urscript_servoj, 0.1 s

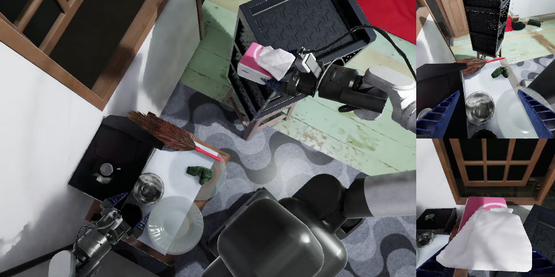R joints -53 -148 79 -130 -49 -31 -35, 362 -377 533, 87 35 -34, 37 -93 0, 74. L joints -70 86 -98 -90 -2 -52 33, 352 198 292, 9 -86 -50, -100 -9 -1, 103. Camera 231 -25 1362, 11 -10 -99, -68 -73 0
servoj([-0.9294, -2.5877, 1.3718, -2.2719, -0.8564, -0.5337, -0.6059]) # right
rq_move(73) # right
servoj([-1.2198, 1.5077, -1.7073, -1.5638, -0.0322, -0.9075, 0.5711]) # left
rq_move(2) # left

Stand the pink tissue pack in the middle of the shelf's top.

servoj([-0.8783, -2.5830, 1.3953, -2.1181, -0.8687, -0.5783, -0.5434]) # right
rq_move(173) # right
servoj([-1.2189, 1.5053, -1.7103, -1.5656, -0.0373, -0.9106, 0.5722]) # left
rq_move(0) # left
